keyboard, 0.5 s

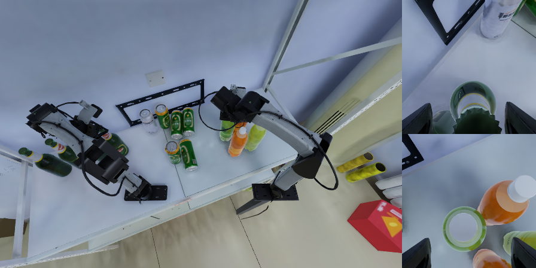R 139 646 455, 10 79 61, 99 -3 -12, 67. L -435 682 398, 27 83 49, 88 0 -48, 59. Camera 929, 0 88 47, 100 0 0

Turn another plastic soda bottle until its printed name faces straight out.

R> a6 f26 w15 k1 e7 j1 x17 L> d5 r1 s6 q6 l1 x15
